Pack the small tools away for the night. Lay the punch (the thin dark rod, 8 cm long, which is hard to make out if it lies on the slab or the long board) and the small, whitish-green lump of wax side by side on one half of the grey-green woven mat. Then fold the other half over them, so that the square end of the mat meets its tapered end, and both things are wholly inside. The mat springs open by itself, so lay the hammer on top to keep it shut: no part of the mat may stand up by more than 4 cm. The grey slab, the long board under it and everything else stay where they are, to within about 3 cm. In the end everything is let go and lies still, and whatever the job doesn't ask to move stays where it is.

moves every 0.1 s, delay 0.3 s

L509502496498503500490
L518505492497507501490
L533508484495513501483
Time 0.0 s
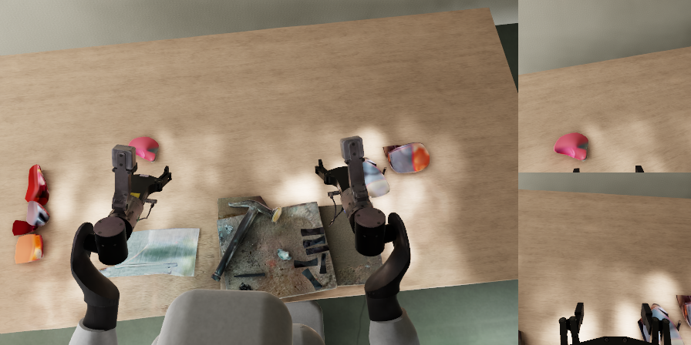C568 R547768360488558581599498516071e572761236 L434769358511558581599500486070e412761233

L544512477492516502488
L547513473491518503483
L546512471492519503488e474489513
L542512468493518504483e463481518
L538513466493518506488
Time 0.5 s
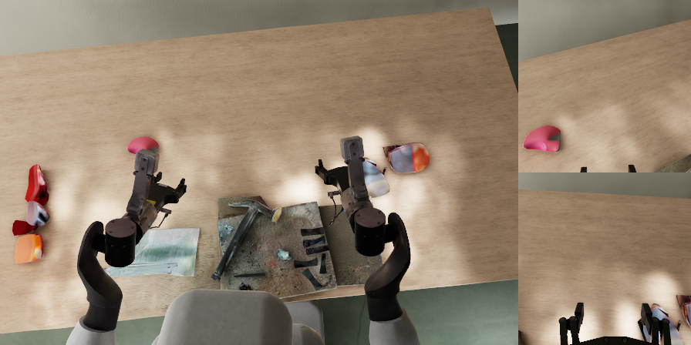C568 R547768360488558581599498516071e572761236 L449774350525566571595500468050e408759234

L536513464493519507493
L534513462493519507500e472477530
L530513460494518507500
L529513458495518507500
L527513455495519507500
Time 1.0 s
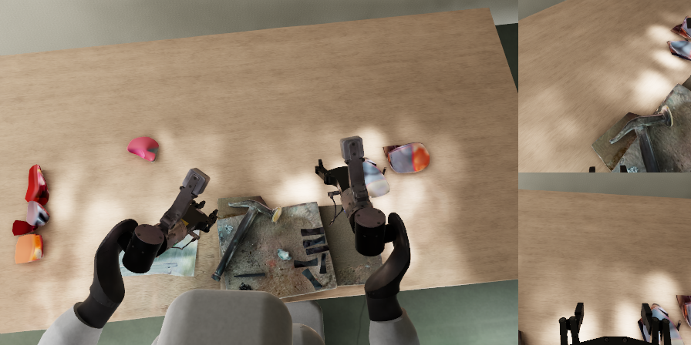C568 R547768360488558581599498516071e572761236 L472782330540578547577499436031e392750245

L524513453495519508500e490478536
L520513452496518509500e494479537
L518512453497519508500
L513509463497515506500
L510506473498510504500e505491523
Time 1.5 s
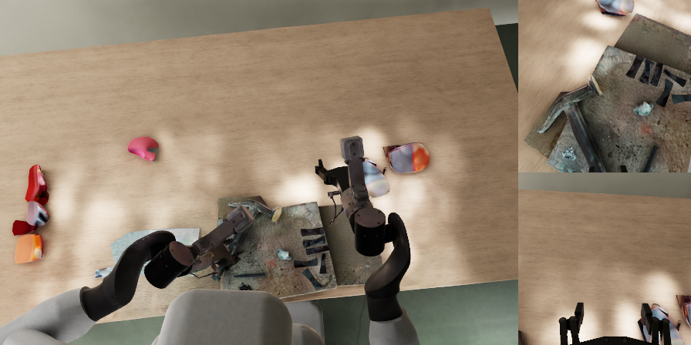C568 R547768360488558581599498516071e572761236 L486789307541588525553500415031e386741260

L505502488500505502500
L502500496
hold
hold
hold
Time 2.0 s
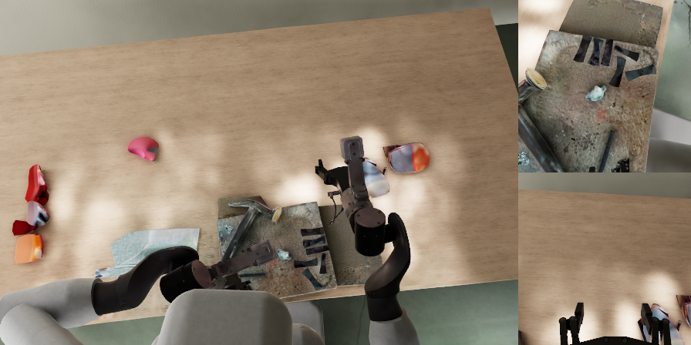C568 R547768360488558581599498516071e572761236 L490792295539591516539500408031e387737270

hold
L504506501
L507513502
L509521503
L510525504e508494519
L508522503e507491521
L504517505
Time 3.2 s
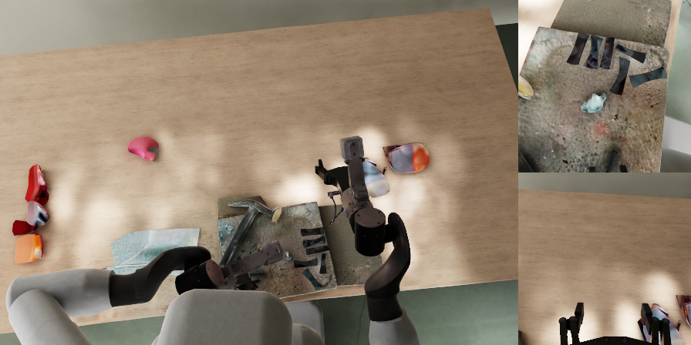C568 R547768360488558581599498516071e572761236 L496803298540590517539500408031e391735277

L495506503500499502489
L495506502500499502482
L496505502500499502487e500495505
L497504501500500501493e500495505
L497504501500500501493
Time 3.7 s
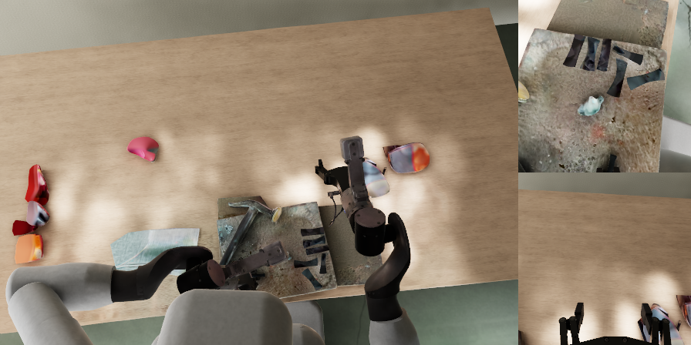C568 R547768360488558581599498516071e572761236 L496804297540590516538499408011e392733280

L496504501500499501493
L496494501
L496483501
L500474501
L502471502e499485511
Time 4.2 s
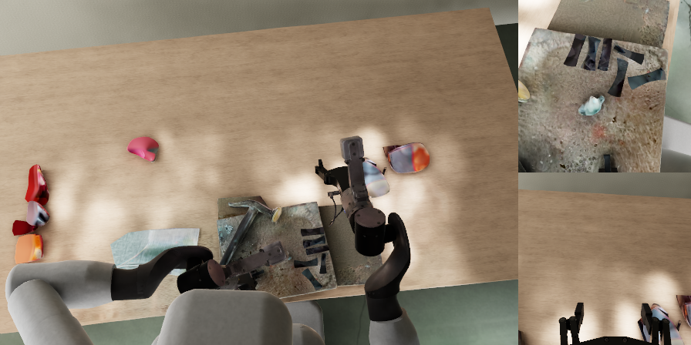C568 R547768360488558581599498516071e572761236 L496804297539591516538500408008e392732282

L501482502e499487510
L500493504
hold
hold
hold
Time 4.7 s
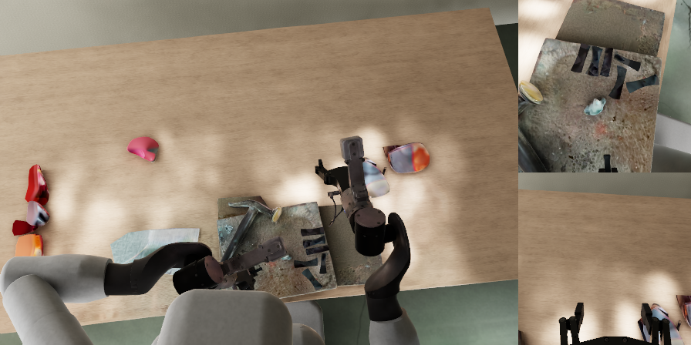C568 R547768360488558581599498516071e573760235 L495795298539591516539500408008e391727284

R495504492499497500495 L500495499500503500493
R491508483499494500495 L500490499500506500493
R484515469498486499491 L497489502500514500493e495470514
R478521459496480499494 L494490503501521500493e493457518
R482522458495478497491 L486491509502522501493
R485520462495478497494e550463487 L484491508501522501493
R487517467496478497491e546463496 L479490510501522501493
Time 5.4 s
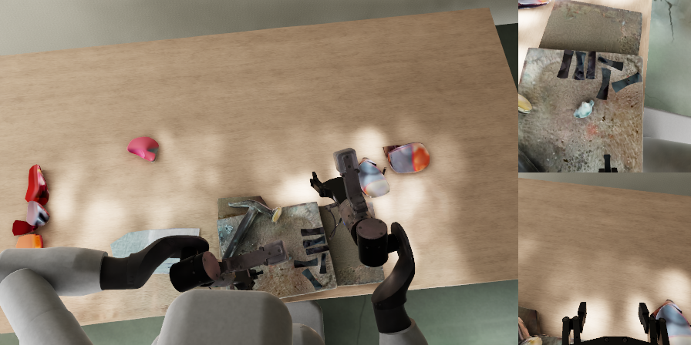C568 R541771352476559577595499530063e580756230 L495791296542590508523498403008e389721287

R487517469496478496494 L476489510501522501493
R488517471496478496500 L470488513502522501493
R489515473496478496500 L467487513502522501493
R490515475497478496500 L468491513501521501493
R490513478498478496500 L471495512501521500493
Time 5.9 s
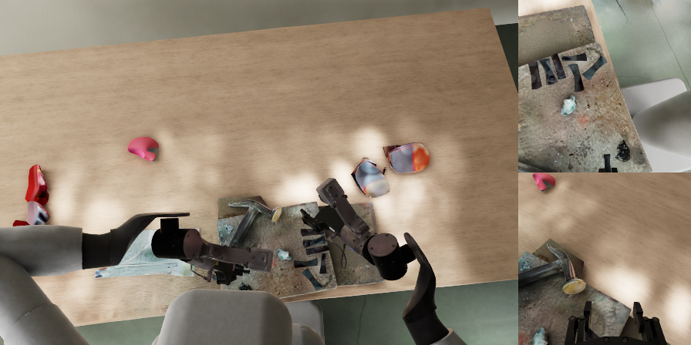C568 R531780333448565555572500569051e602739226 L485785298541590489475499403008e385698290

R491512479498479495500 L472499511501522500493
R492510480498478495500 L471501510500522500493
R491509481498478496500 L470503511500522501493
R492509484499479496500 L470505511501522501493
R492508484499478496500 L469508510501522500493e502502502
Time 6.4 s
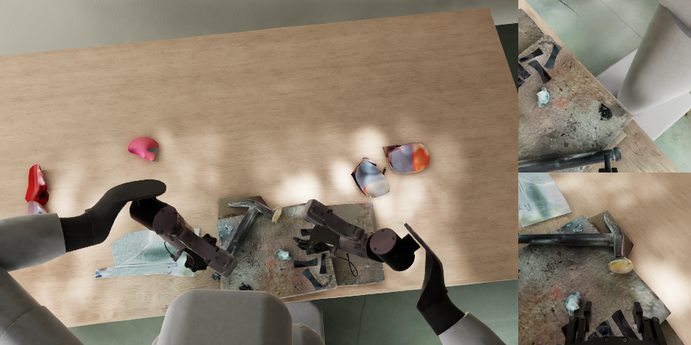C568 R524786319435571527539500592051e611729235 L469783302533590473437500422008e383689288

R492508484500478496500 L468511509500522500493e503503503
R493505490500484497500 L466515509499522500493
R494503494500489498500 L465518510500522501493
R497501498501494499500 L461528510500522501493
L459537510499522500493
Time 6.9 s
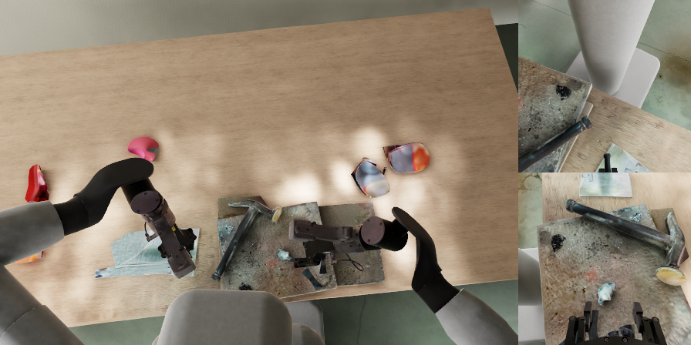C568 R521791310435576501503501600051e611728245 L452787306519591462411500455008e384689289

L466541507499518500493e512517511
L476541504499515501493e513520511
L489531500499508501493
L499523499
L502514500
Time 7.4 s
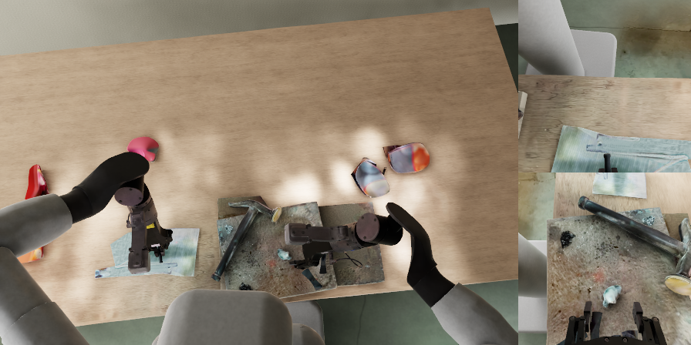C568 R520791309436577499497500600051e611729248 L433805311503591459400499491008e388695293

L502508500
L502503500500500499514
L502501501500500499509
L501500501500500500507
hold
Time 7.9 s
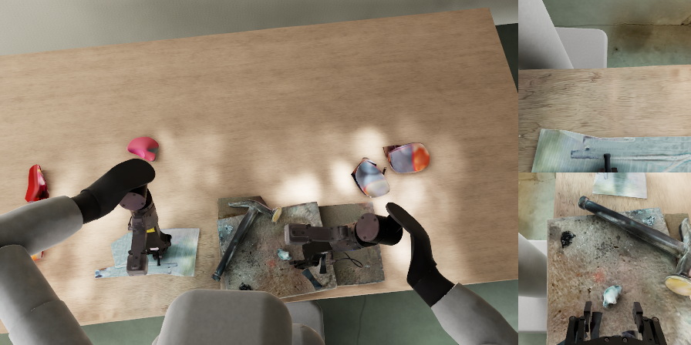C568 R520791309436577499497500600051e611729248 L433812310503591458400499492008e390700295

hold
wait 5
R496506501 L500491502
R493513501 L500482505
R489518500499501501500 L494477512509501500500
R487521500 L488477515517501501500
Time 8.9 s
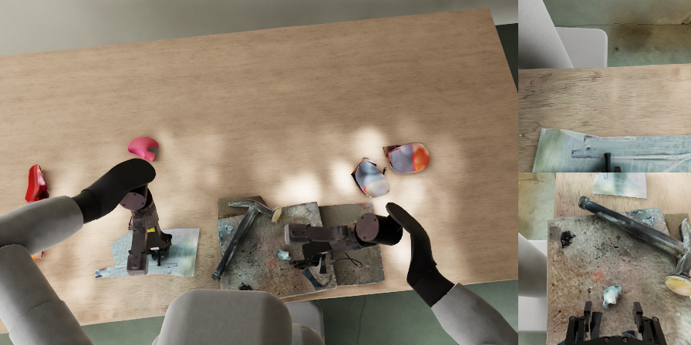C568 R520792310436577499497500600051e610731248 L433811310503591458400499492016e388699293

R488518500 L479479520520500500500
R490514500 L471482526520500500500
R494509500 L461488526517499500506
R496506500 L457493525514499500506
R499503501501500500460 L452496508511499500507
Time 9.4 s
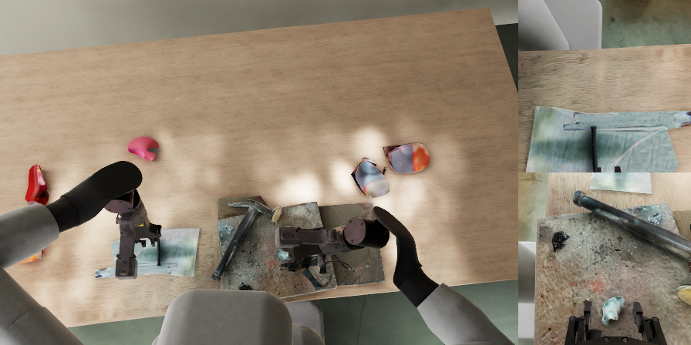C568 R515801310436577498498500600051e606736249 L426802319500598480400499493016e380693285

R500501500500501500460 L449497495510499500500
R501501500500501499462 L458498473506499500505
R501501499500500499474 L467498458
R501501499500500500474 L479499450
R501501499500500500474 L484499448498500499500
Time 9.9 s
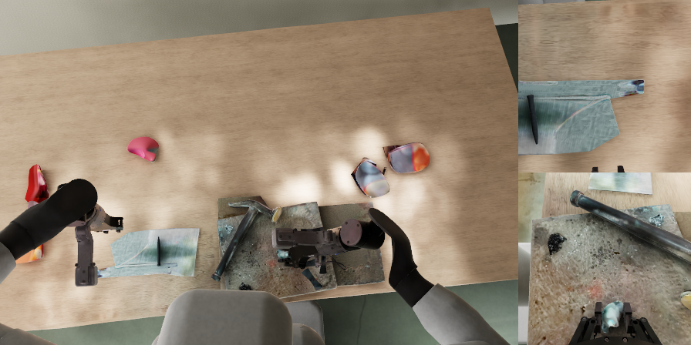C568 R513802310435576499498500600026e605737249 L403799324499600504400499493025e369692265

L492499458496500499500
L496499471496499499500
R501492500 L499499486
R501483500 L500499494
R500474501 L501499498
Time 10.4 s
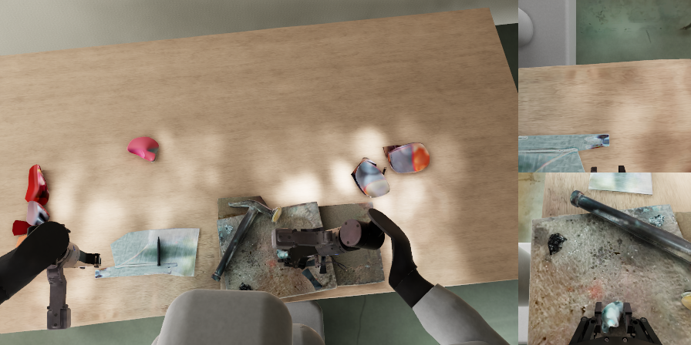C568 R513802310435576499498499600026e605737249 L393799302499600501400499492027e363694241

R500471503
R499481503
R499492503
R499497502
R499497502
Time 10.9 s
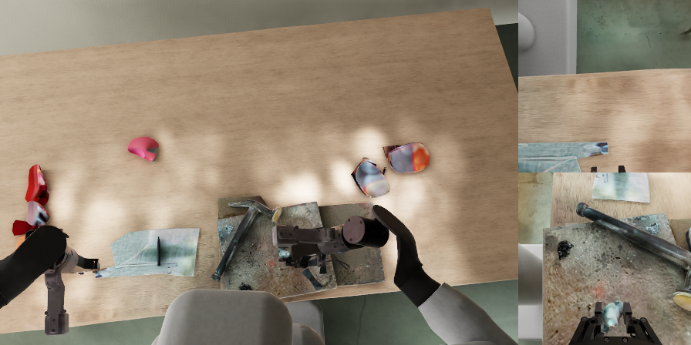C568 R514794309436577498498501600026e607735249 L393799300499600500400499492027e363695238

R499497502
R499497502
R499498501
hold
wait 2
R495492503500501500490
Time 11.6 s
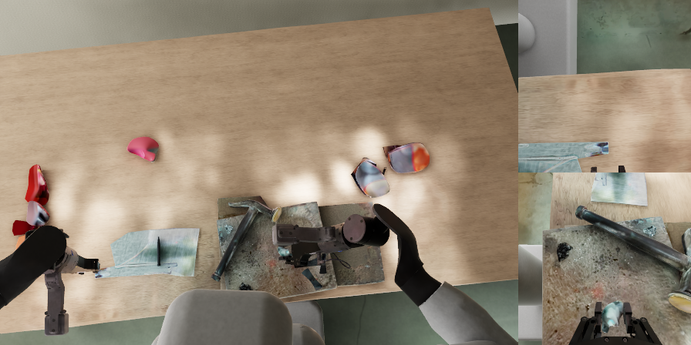C568 R514793310436577499498500600026e607735250 L393799300500600500400500492027e363695238

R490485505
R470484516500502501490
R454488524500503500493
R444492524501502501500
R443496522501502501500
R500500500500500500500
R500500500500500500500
